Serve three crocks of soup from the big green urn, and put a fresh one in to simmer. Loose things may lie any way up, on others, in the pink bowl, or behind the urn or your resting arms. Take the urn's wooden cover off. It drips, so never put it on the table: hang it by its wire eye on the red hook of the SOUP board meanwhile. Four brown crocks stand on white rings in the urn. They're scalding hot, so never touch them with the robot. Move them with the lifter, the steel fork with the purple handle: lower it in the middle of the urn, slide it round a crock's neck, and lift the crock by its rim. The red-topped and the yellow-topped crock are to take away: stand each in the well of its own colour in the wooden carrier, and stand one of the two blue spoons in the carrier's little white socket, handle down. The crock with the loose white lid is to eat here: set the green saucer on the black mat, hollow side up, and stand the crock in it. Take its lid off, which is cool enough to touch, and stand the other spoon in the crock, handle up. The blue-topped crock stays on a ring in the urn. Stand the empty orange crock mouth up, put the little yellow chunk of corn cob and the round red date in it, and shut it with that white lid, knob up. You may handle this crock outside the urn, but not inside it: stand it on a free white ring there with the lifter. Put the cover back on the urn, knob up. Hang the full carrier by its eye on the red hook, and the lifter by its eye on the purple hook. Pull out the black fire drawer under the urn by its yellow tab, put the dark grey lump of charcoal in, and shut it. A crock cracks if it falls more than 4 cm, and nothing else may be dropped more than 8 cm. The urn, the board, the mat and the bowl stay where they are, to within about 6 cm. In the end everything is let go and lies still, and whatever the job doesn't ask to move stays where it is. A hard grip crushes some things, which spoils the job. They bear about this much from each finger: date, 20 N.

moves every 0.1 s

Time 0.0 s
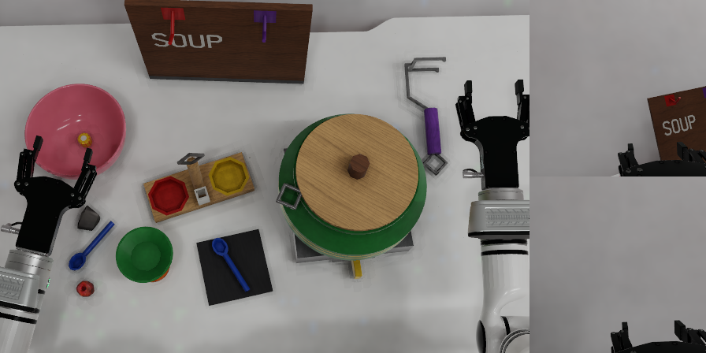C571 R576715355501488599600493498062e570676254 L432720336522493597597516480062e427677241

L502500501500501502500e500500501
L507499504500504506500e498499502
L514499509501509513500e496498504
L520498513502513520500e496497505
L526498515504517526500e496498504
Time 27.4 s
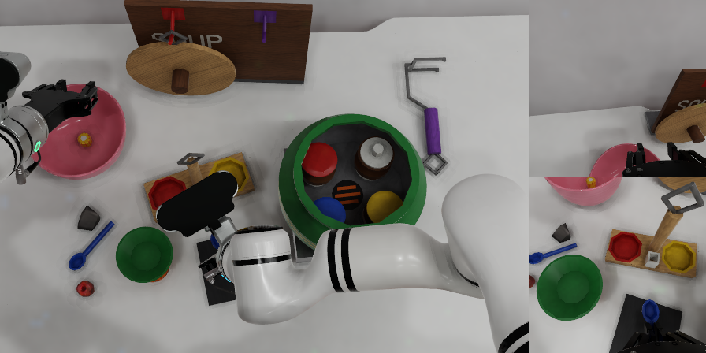C571 R485747304485596524585500553007e548649284 L435719356518571568598489486036e395630263

hold
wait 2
R505500494501496500494
R511500487501492501494
R520501481501488501494
R524501478502485501494
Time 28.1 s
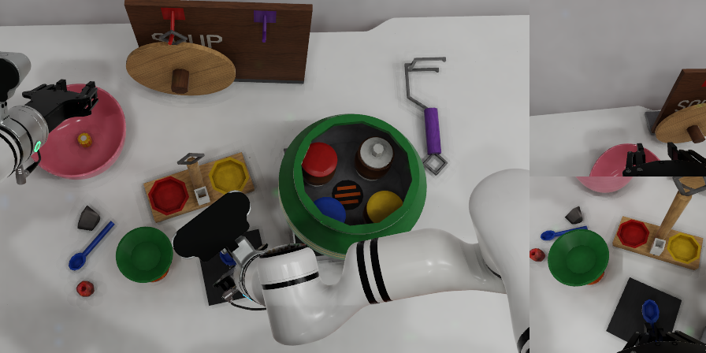C571 R490747297480595523576500565007e555649285 L435719356518571568598489486036e395630263

R526503476501485501494
R525504476501485501494e540510491
R516503486501491501494e529514488
R516506485500493501494
R516507484501490501494
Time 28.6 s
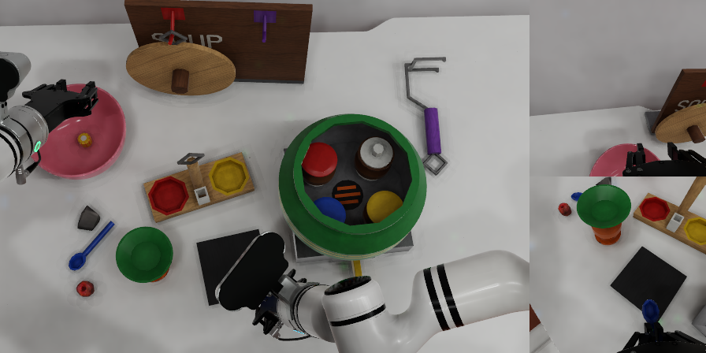C571 R500750287474595520559500581007e570652282 L435719356518571568598489486036e395630263

R515507485501492501494e524512485
R510509491501494501494e520517482
R509513492500497500494
R507512494500497500494
R503507496e510512485
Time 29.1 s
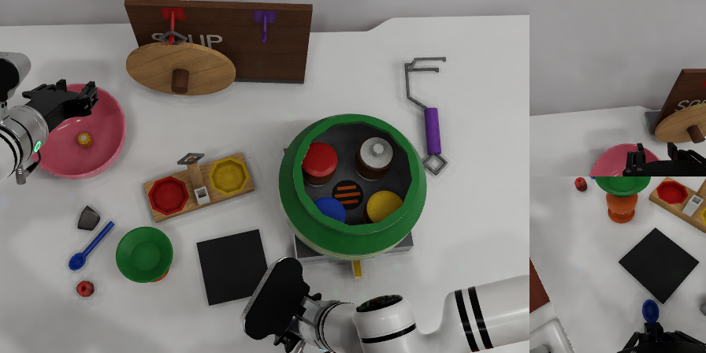C571 R505754283471594518550499587007e577657276 L435719356518571568598489486036e395630263

R502507498e509515482
R502509497
R501508498
R499507499
R500505499e504512485
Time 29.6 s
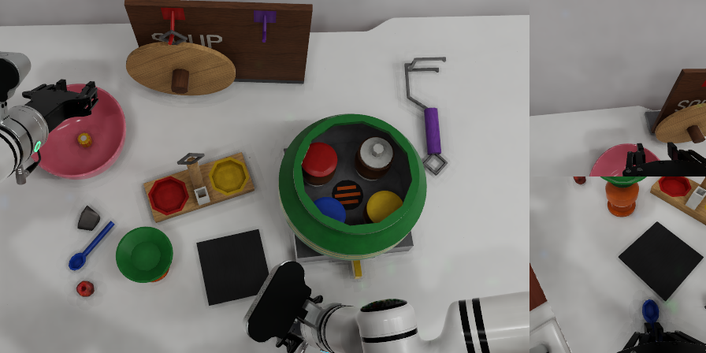C571 R505757283471594518550499587007e579661272 L435719356518571568598489486036e395630263

R500504499e505513483
R501506497
R500504499
hold
hold
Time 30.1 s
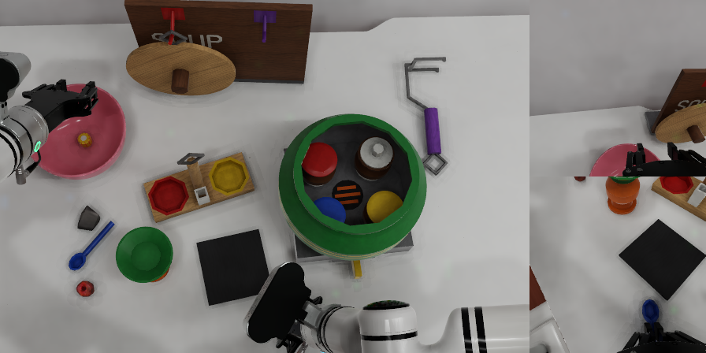C571 R505759282471594518551499586007e580664268 L435719356518571568598489486036e395628263

hold
R499500500500499501514 L493491496498500497478
R500500500500499501512 L485482492495500493478
R502501500500500500509 L481476487493500492486
Re501507491 L482473484493499491500
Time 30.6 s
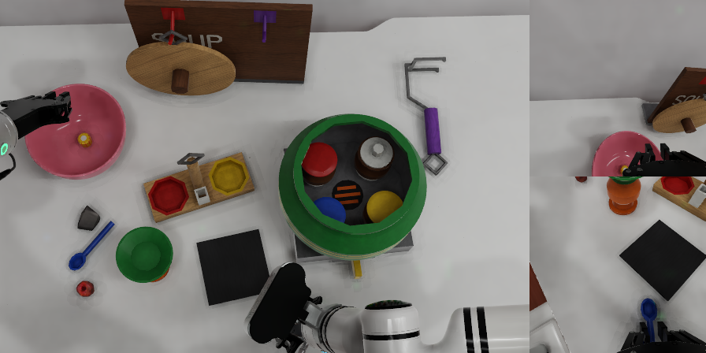C571 R505759282471594518550499587018e580664267 L430714350525575562597477489015e394614264

Re501508489 L487474486497499492500
L494488492497502496500
R501495499 L495495482494503496500
R502489499 L495495470492504495500
R504487499 L492494465493503495500
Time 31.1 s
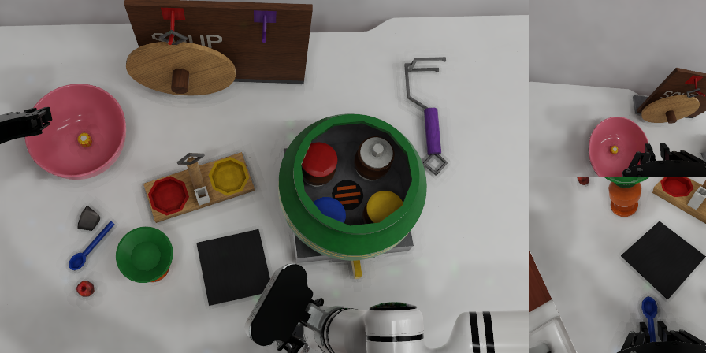C571 R506756281470594518550500587018e582665266 L428708339535576555593464491015e392604259

R505482502e507500495 L497497464492500492500
R505477504e506498498 L499499464492500491500
R506476503 L500501463492500491500
R505485503 L500500477496500495500
R504482509501500498500 L502502478496500495500
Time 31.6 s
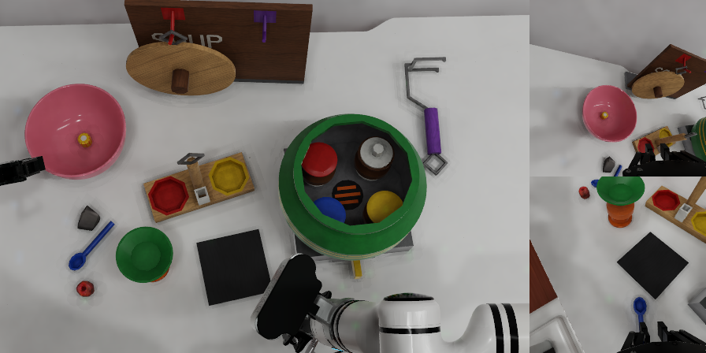C571 R508747283471594518550499586018e585662268 L428707323545576546587451495015e389602252

R505474513 L504503471493500492500
R503468517501500499500 L503506463492499491500
R505482510 L500504479495499495500e494505489
R507482512501499499500 L503508480495500495500
R512476516501500498500 L507512475494501492500
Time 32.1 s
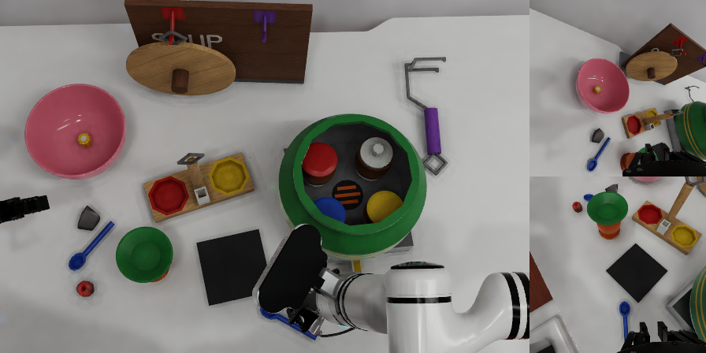C571 R510734289473594519551498586018e585655273 L430710310555574538580440501015e386605247

R514471521 L508518467492500491500
R519475519501500498500 L510522474492499491500
R523477519 L512527480492499491500
R525478519502500498500 L513529483492500490500
R528481517 L513530487492500491500
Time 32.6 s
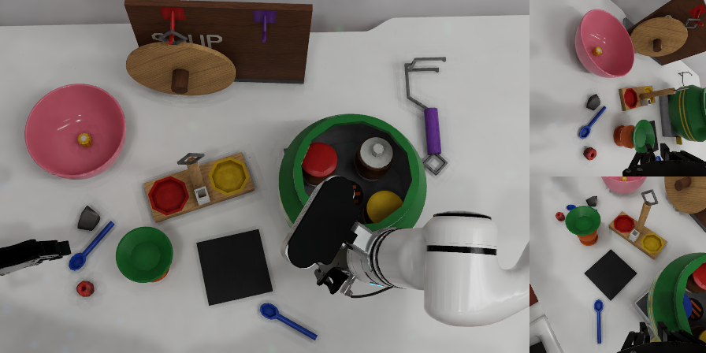C571 R519722299475595521552495585018e592644276 L435722299566569529570429510015e385619248

R532484515501499498500 L514531492492500492500
R534486514501500498500 L515530495493500491500
R535489512 L512523496495501493500e510537504
R537493509501501498500 L509516496496501496500
R539495508 L508512499497500496500
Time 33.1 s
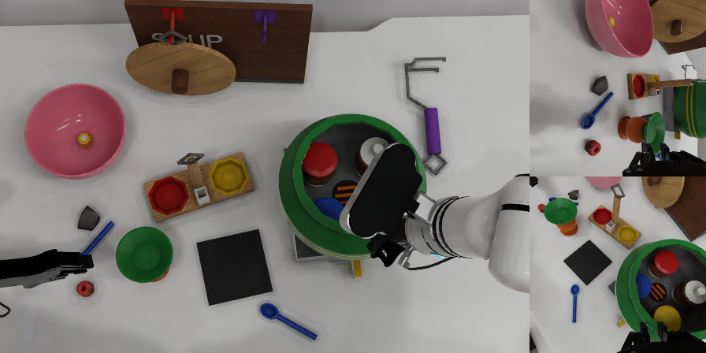C571 R535716305478595523552492585018e604634270 L440734298574564523561423517015e390635252

R538497504501501498500 L505507499
R540501500 L503503498
R538502496
R525502498
R520504494500501498500
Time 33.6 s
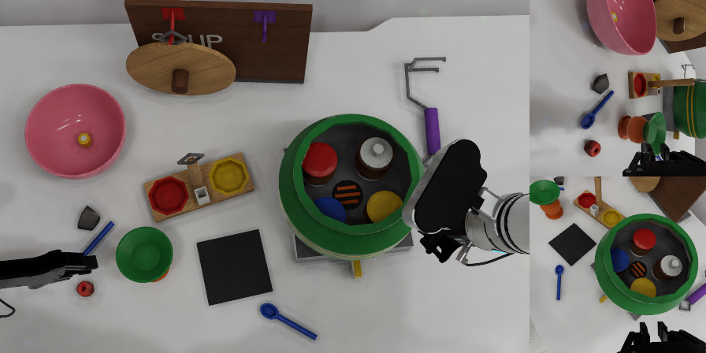C571 R551716306480595524553490584018e613629260 L441735298575563522560422518015e391638253

R518505491
R519506490
R516505492501499499500
R513503494
R510502496
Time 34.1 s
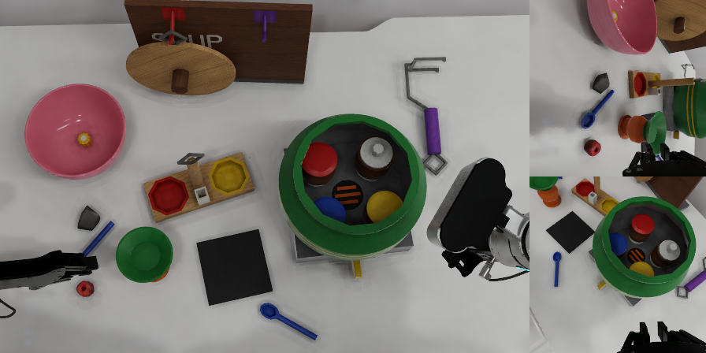C571 R558718302481595524553489584018e616627254 L441735298575563522560422518015e391639253

R508502496
R506503495
R507503494501500499500
R507503494
R507503494
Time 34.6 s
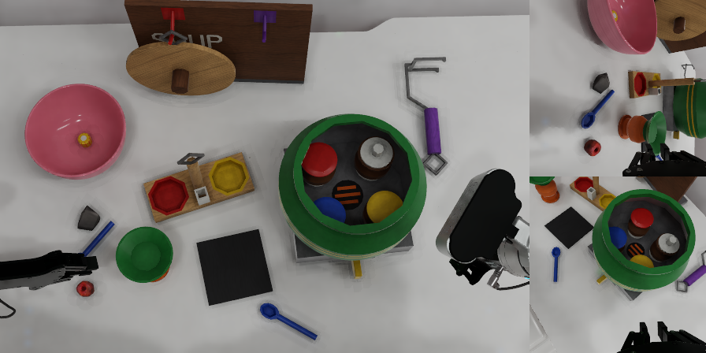C571 R560719300482595525554488583018e618627251 L441735298575563522560422518015e391639253

R506502496
R504501498
R502501499
hold
hold
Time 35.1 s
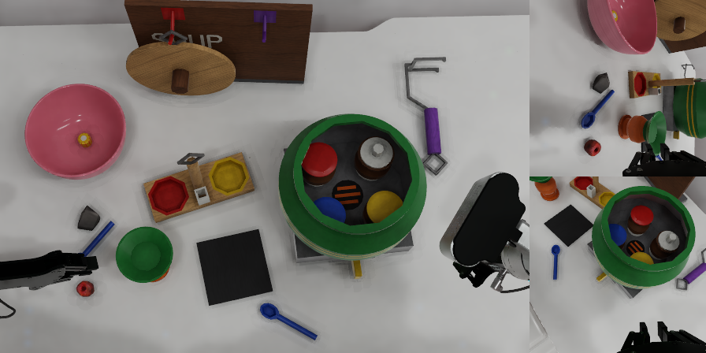C571 R561719299482595525554488583018e618627250 L441735298575563522560422518015e391639253

hold
hold
hold
hold
hold
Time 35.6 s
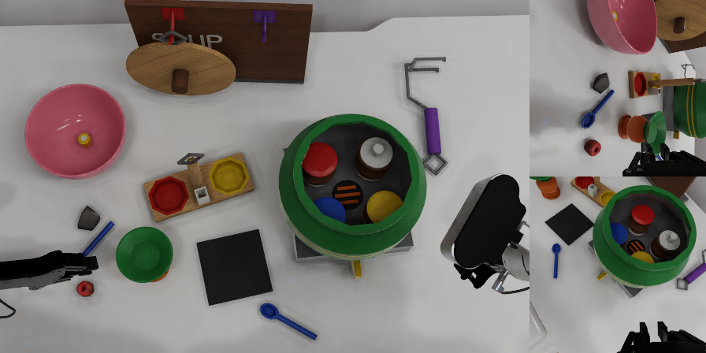C571 R561720299482595525553488584018e618627249 L441735298575563522560422518015e391639253

L506505502
L512510503
L517513505
L518514506
L516512505
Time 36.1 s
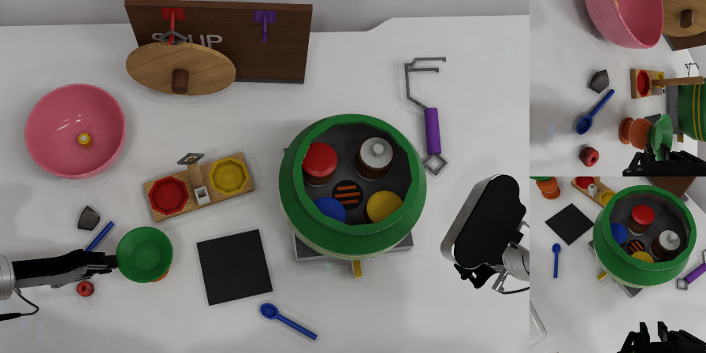C571 R561720299482595525553488584018e618627249 L447741299575563522560422518015e394643254

L513510504
L508506504
L505503503
L502501503501500501494
L501500502501500501494
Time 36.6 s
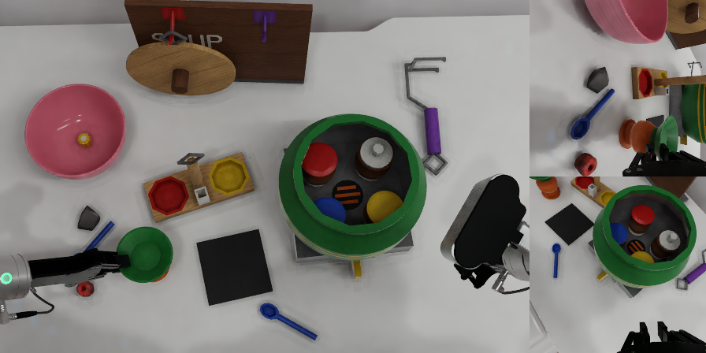C571 R561720299482595525553488584018e618627249 L450744300575563522560422519012e396645255

L500499502
L499499503
L500499502
L501498502
L500499502500500500490
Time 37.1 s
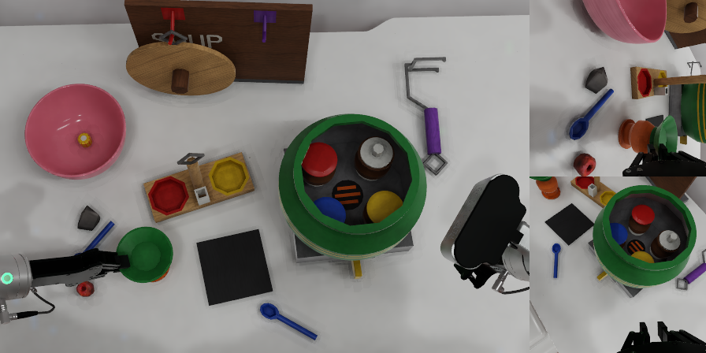C571 R561720299482595525553488584018e618627249 L450743300574563522560422518006e395645255

L499499502500500500490
hold
hold
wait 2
L501495499
L500489500
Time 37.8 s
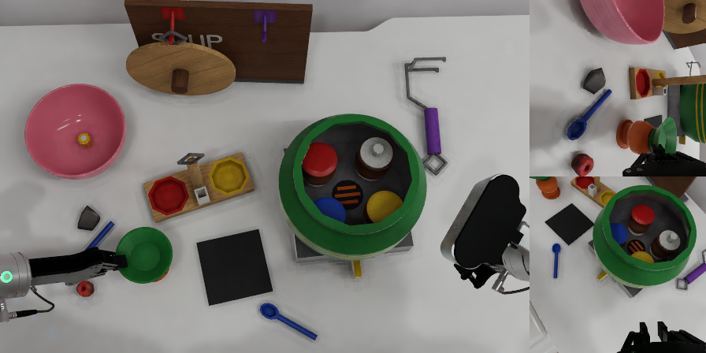C571 R561720299482595525553488584018e618627249 L451742300575563522560422518002e395643255

L499480501
L498474502
L498477502
L497484502
L498492501
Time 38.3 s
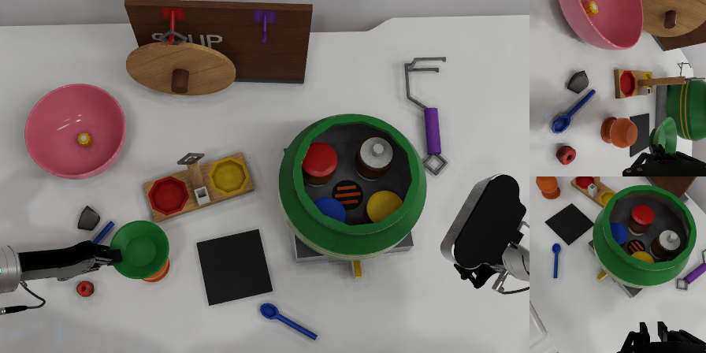C571 R561720299482595525553488584018e618627249 L451733300575563522560422518002e390634254

L499497501
hold
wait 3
L505503489500496500498
L510507477500492500498
L515511469498490500498
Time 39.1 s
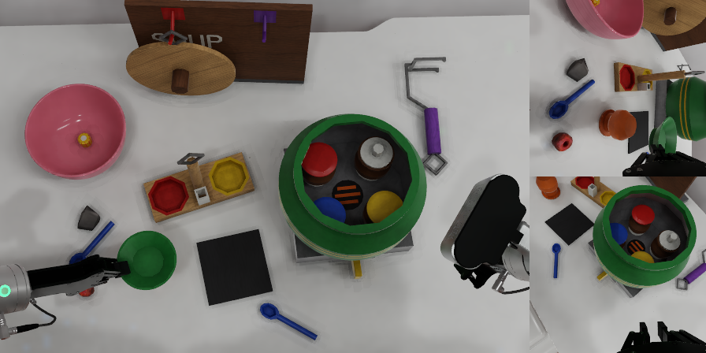C571 R561720299482595525553488584018e618627249 L454734295573563527559422522002e388634248

L517513472499488500498
L519512473499488499498
L524515480498488499498
L530516489498488499498
L531514492498489499498
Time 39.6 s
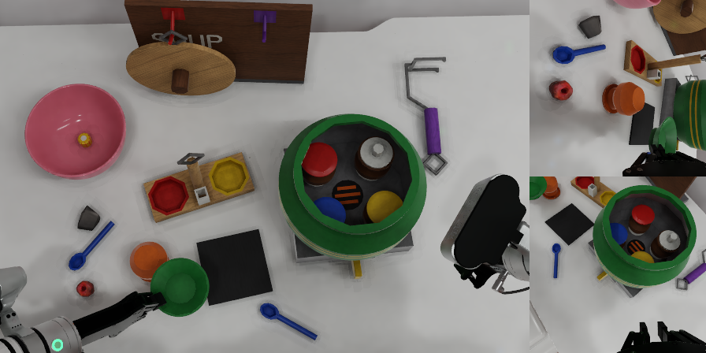C571 R561720299482595525553488584018e618627249 L466741287565563541554423534002e388645232

L530513500499489499498
L531513511499488499498
L532512514499489499498
L521506507499494499498
L515507507499495499498
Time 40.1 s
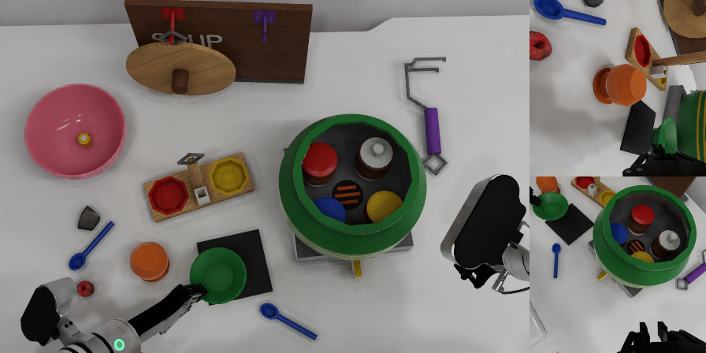C571 R561720299482595525553488584018e618627249 L478746292558564551547423543002e397660222

L512511511500495500498
L513512510500495499498
L510510508500496499498
L506506504
L504506502e509507495
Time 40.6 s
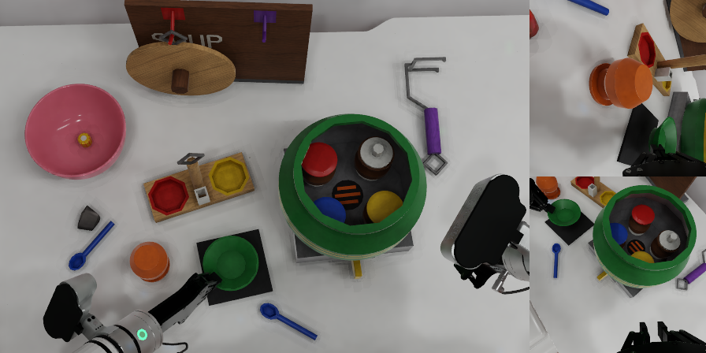C571 R561720299482595525553488584018e618627249 L482751296556563554545422545002e404667220

L502508501500499501498e509507496
L502508501498496498498
L502508500
L502508500
L503506500
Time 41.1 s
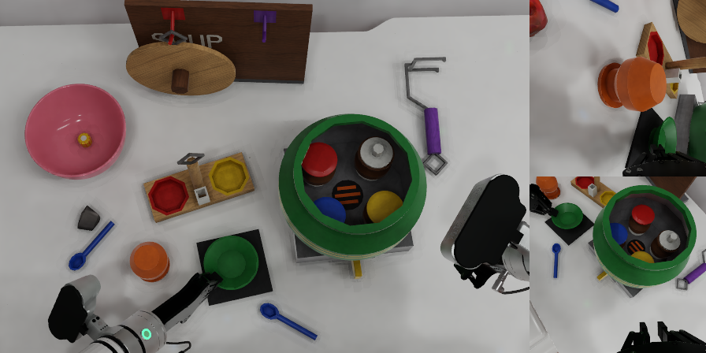C571 R561720299482595525553488584018e618627249 L482754297554563555543423546002e407669220

L502506499
L502504499
L502501499
L503499499
L502500499
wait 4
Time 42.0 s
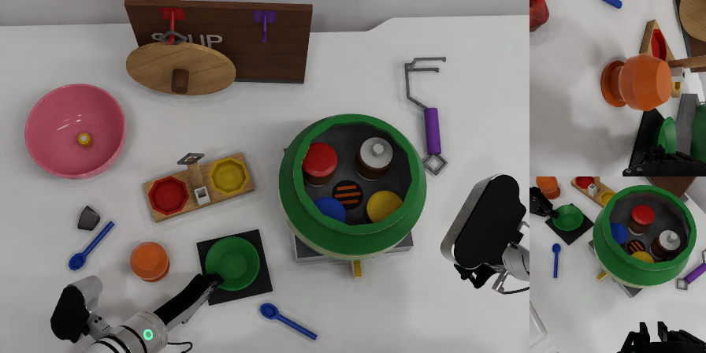C571 R561720299482595525553488584018e618627249 L482756297555563555543423546002e408669221

hold
hold
L500500500500500500514
L500500500500500500513
L500500500500500500510
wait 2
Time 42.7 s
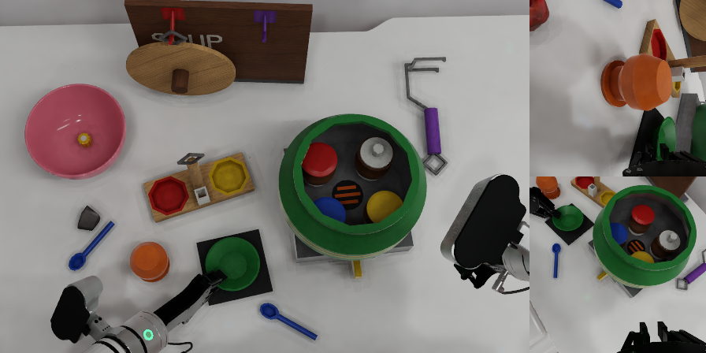C571 R561720299482595525553488584018e618627249 L483756297555563555543422546014e407669220

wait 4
L496495496
L492490492
L484487489498500503500
L479486489496500505500
L479487497493500509540
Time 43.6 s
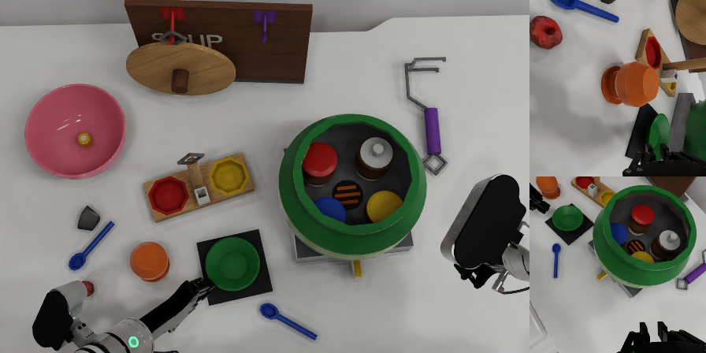C571 R561720299482595525553488584018e618627249 L477750293552568552546427550020e402665219

L479491502490500512540
L483490508489501513535
L484492510488502514516
L485492511489502514506
L485492511489502514500e505494550
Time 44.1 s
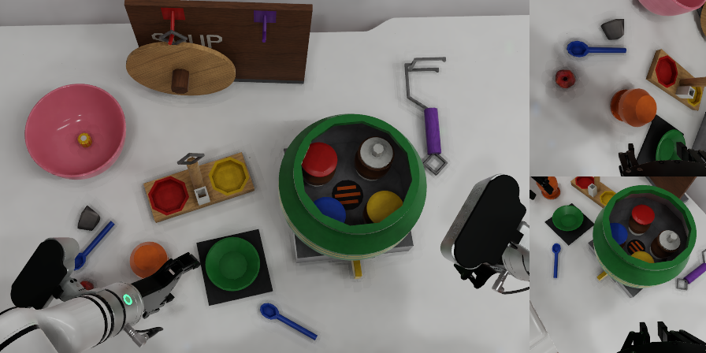C571 R561720299482595525553488584018e618627249 L468747295534588533561452563061e400661235

L485492511488502514500
L486491512488501514500
L487492511489501513500
L489493510491501511500
L492494508493501508500
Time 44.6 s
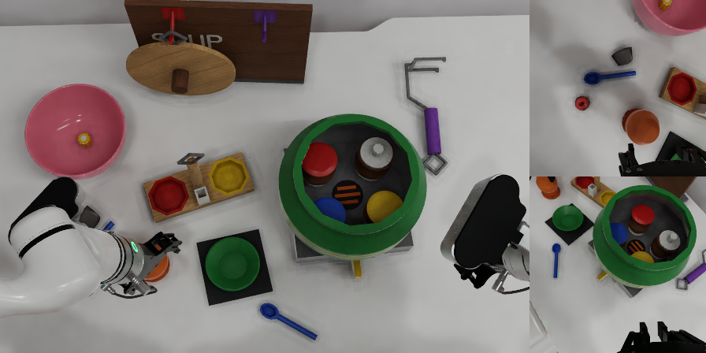C571 R561720299482595525553488584018e618627249 L461743300514598514569481569061e406656259

L494495506494501507500
L494496505495501506500
L495496505495501506500
L494497504495500506500
L498497503497500503500
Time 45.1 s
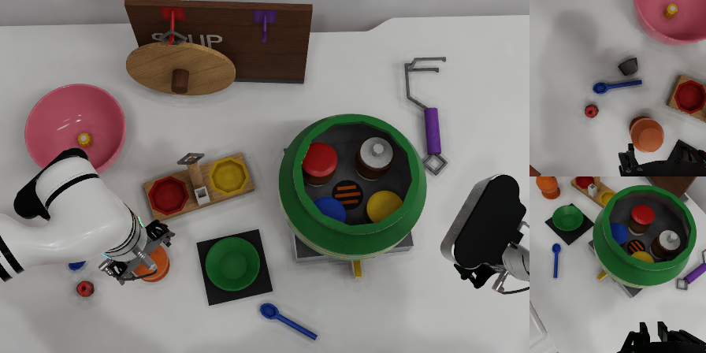C571 R561720299482595525553488584018e618627249 L458742301504600504571495570061e412652268

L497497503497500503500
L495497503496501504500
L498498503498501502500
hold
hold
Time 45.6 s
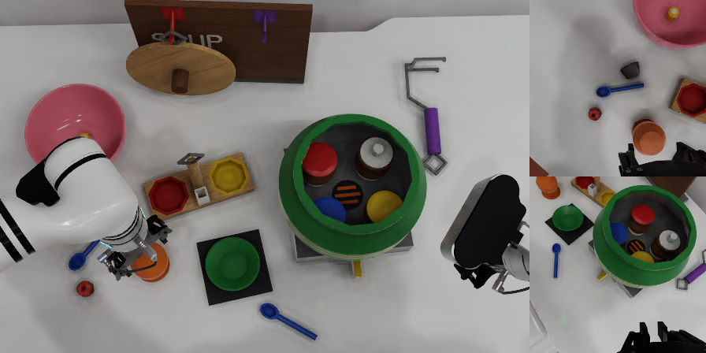C571 R561720299482595525553488584018e618627249 L457741302500600500572500570061e415651271

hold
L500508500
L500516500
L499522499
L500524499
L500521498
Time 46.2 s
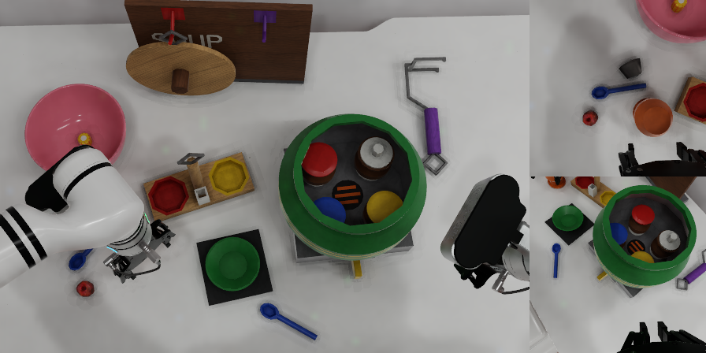C571 R561720299482595525553488584018e618627249 L457750303500600500572500570061e417654270

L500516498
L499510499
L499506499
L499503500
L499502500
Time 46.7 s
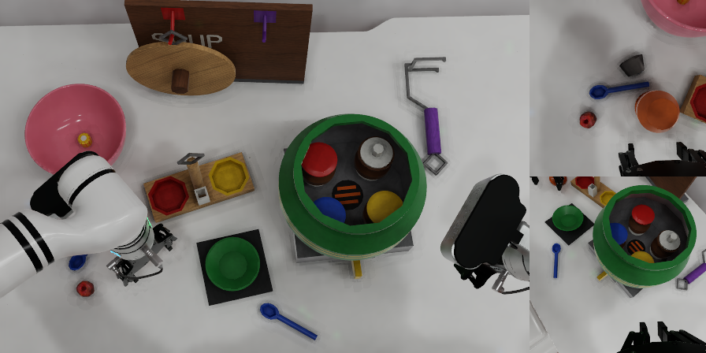C571 R561720299482595525553488584018e618627249 L457754302500600500572500570061e418656269

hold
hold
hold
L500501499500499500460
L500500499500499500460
